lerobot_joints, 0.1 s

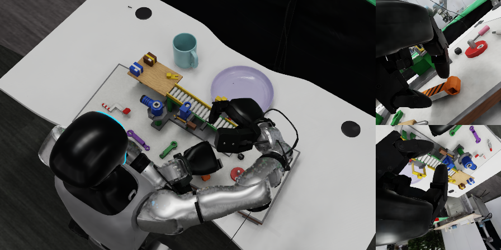R joints -92 -63 120 29 42 -59 -1, 296 -90 258, -33 50 -80, 43 83 35, 24, tips -9 69 131, -8 103 129, -48 45 62. L joints -45 -4 -97 21 58 64 -16, 268 -69 60, 36 31 -88, -66 75 -1, 37, tips 5 -65 132, 5 -109 131, -40 -46 63. Camera -286 -384 1383, 42 27 -86, 55 -84 0
{"right_j1.pos": -91.9, "right_j2.pos": -63.3, "right_j3.pos": 120.0, "right_j4.pos": 29.0, "right_j5.pos": 42.2, "right_j6.pos": -58.7, "right_j7.pos": -0.6, "right_grip.pos": 24, "right_thumb_x.pos": -9.2, "right_thumb_y.pos": 68.6, "right_thumb_z.pos": 130.7, "right_index_x.pos": -8.0, "right_index_y.pos": 103.2, "right_index_z.pos": 129.0, "right_middle_x.pos": -47.7, "right_middle_y.pos": 45.3, "right_middle_z.pos": 62.5, "left_j1.pos": -45.4, "left_j2.pos": -3.6, "left_j3.pos": -96.9, "left_j4.pos": 21.0, "left_j5.pos": 58.4, "left_j6.pos": 64.0, "left_j7.pos": -15.6, "left_grip.pos": 37, "left_thumb_x.pos": 4.7, "left_thumb_y.pos": -65.3, "left_thumb_z.pos": 132.1, "left_index_x.pos": 4.7, "left_index_y.pos": -108.6, "left_index_z.pos": 131.4, "left_middle_x.pos": -40.0, "left_middle_y.pos": -46.1, "left_middle_z.pos": 63.0}

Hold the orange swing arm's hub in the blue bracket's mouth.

{"right_j1.pos": -91.9, "right_j2.pos": -63.3, "right_j3.pos": 120.0, "right_j4.pos": 29.0, "right_j5.pos": 42.2, "right_j6.pos": -58.7, "right_j7.pos": -0.6, "right_grip.pos": 22, "right_thumb_x.pos": -9.3, "right_thumb_y.pos": 67.9, "right_thumb_z.pos": 130.9, "right_index_x.pos": -8.0, "right_index_y.pos": 103.4, "right_index_z.pos": 129.0, "right_middle_x.pos": -47.7, "right_middle_y.pos": 45.3, "right_middle_z.pos": 62.4, "left_j1.pos": -44.8, "left_j2.pos": -3.8, "left_j3.pos": -96.6, "left_j4.pos": 21.4, "left_j5.pos": 58.0, "left_j6.pos": 63.7, "left_j7.pos": -15.1, "left_grip.pos": 34, "left_thumb_x.pos": 4.6, "left_thumb_y.pos": -64.6, "left_thumb_z.pos": 132.2, "left_index_x.pos": 4.5, "left_index_y.pos": -109.1, "left_index_z.pos": 131.5, "left_middle_x.pos": -40.0, "left_middle_y.pos": -46.1, "left_middle_z.pos": 63.0}
